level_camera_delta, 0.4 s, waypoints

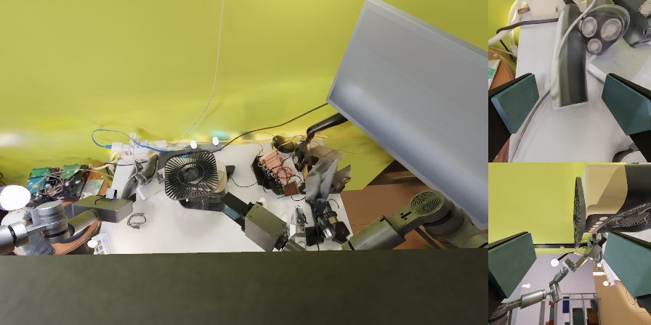R -43 572 226, -80 0 60, 0 100 -1, 70. L -459 802 353, 10 71 70, 99 0 -14, 70. Base. Camera 836, -1 85 53, 100 1 0

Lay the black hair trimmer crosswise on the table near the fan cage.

R500500500500500500500 L499510506500502500460 B500500500
